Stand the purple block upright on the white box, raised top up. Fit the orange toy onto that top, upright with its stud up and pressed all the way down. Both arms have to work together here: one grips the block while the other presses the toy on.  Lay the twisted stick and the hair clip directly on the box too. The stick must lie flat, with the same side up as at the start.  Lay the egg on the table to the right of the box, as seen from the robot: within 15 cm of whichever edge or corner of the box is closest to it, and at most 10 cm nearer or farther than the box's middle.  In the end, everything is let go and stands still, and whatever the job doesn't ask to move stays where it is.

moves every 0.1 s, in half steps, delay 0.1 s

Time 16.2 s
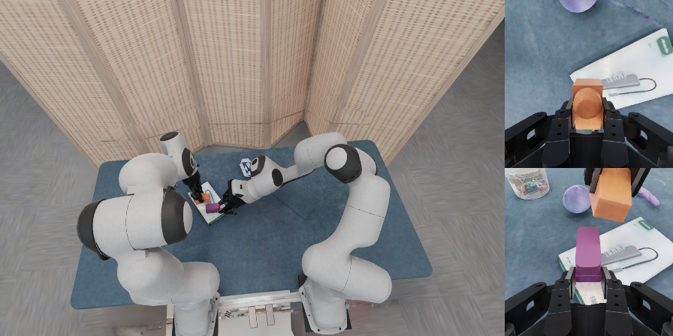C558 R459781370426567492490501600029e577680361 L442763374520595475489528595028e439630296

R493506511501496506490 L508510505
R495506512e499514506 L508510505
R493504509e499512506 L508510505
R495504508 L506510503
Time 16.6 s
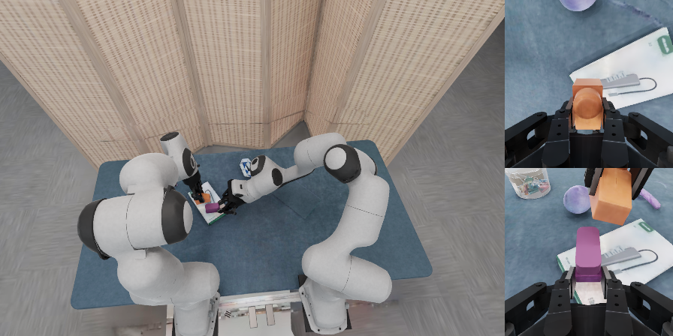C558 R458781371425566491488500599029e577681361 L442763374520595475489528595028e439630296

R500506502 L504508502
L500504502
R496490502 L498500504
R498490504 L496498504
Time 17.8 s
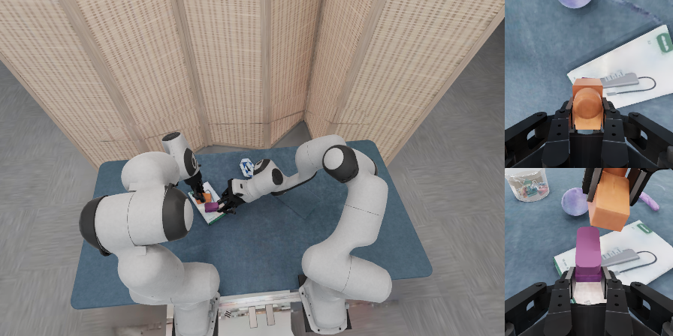C558 R457782372424564491488500599029e577683362 L443765375520595475489528595028e439630298

hold
hold
hold
hold
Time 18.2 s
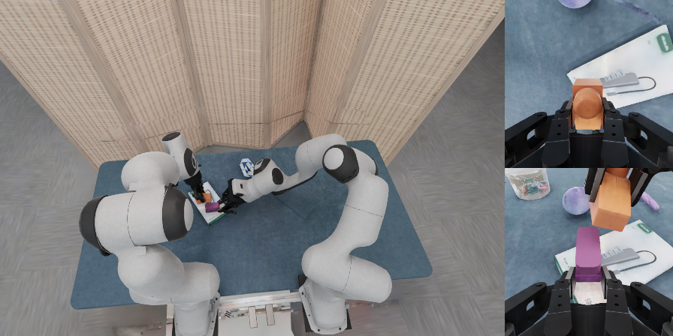C558 R458782371425565491488500599029e577681361 L443765375520595475489528595028e439630298

R498510500 L506506497
R496516500 L514514497
R496520500 L518518498
R494520501 L518520500
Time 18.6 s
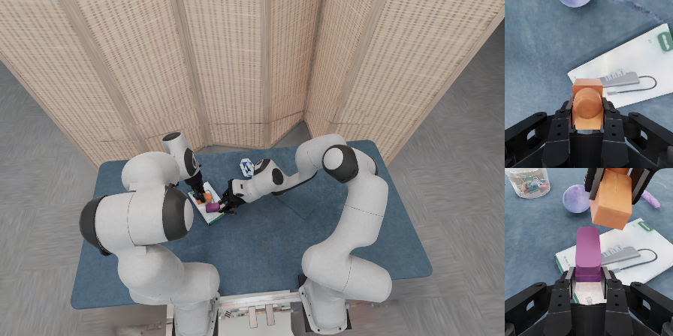C558 R458783371425566491488500599029e576681361 L444765375521594475489528595028e439630298

R492516501 L514526499
R492512503 L510528499
R490510503 L506530501
R490508503 L506532501
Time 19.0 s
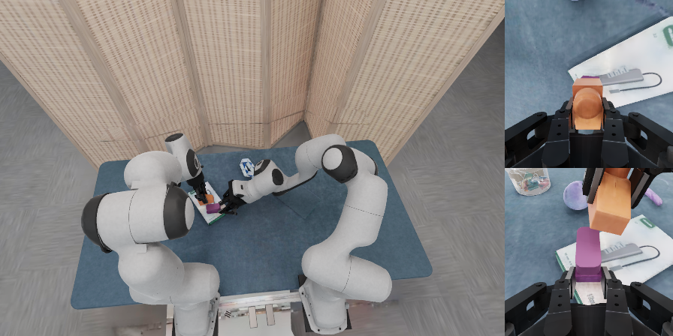C558 R459784371426566491488500599029e576682361 L445766374521594473490529595028e440631299

R490508503 L506528501
R490508503 L506522503
R490506501 L504516502
R490504501 L504512502
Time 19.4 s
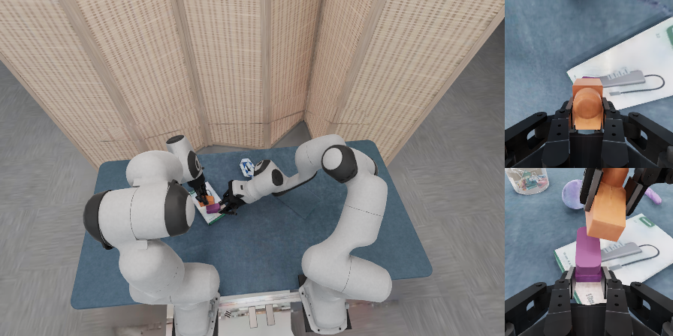C558 R459785371426566491489500599029e576682362 L446769374521594473489530595028e440631301

R492500503 L504512502
R493496507 L504510504
R497494510 L504510502
R501494508 L502508500
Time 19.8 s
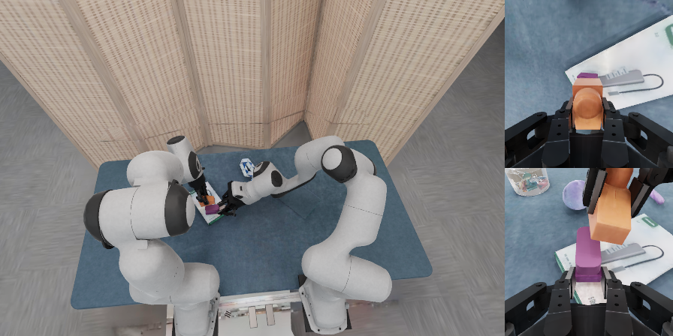C558 R457785371425565491489501599029e576684362 L446769374521594474489528595028e440631301

R504496504 L500504500
R504498500
R504500498
R504500496
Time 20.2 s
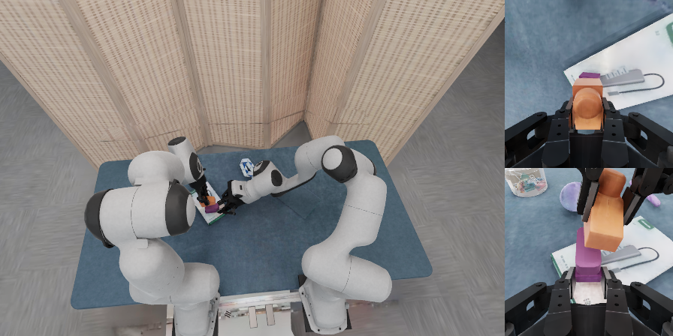C558 R457785372424565492489500599029e577684362 L447770374520595474489528595028e440631302

R502500496
R502498496
R500498496
R500498496
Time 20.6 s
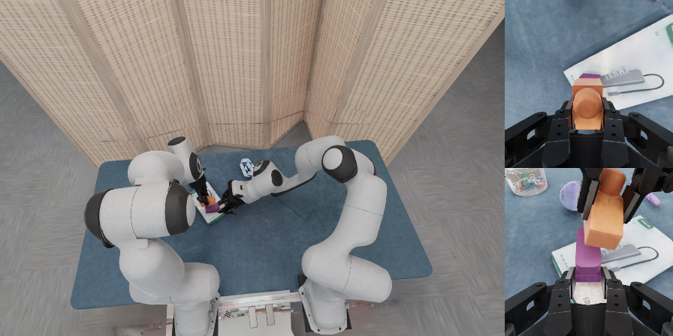C558 R457785372424565492489500599029e577684362 L446770374520595475489528595028e440631302

R502498496
R502500496
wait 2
R502506498 L500508500
R502510498 L502516498
R500512498 L502522498
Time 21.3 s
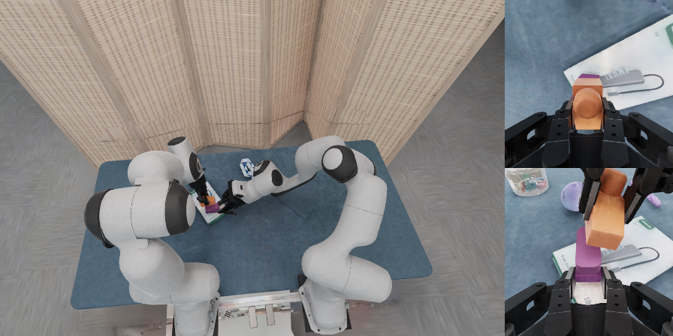C558 R458785372424565491488500599029e577685362 L446770374520595475489528595028e440631302

R500512498 L502520498
R500514500 L502524496500500498490
R502516502 L502524496
R502518504 L500526496
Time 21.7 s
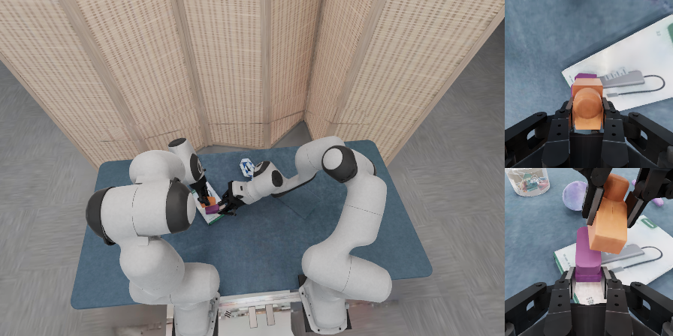C558 R458786371424564490488500599029e577686363 L447773374521595475488528595028e440632303

R501520506 L500526496502500498490
R501518506 L500520496
R499516508 L500514496
R499514510 L500508496
